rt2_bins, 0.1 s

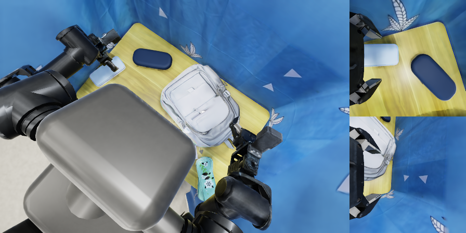R 363 -238 296, 82 9 -57, 13 -99 2, 107. L 232 474 83, 16 -2 -99, -26 -97 -2, 107. Camera 138 -40 893, 10 8 -99, 64 -77 0

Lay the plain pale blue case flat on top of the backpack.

0 128 128 128 128 128 128 0 126 131 125 128 132 129 0
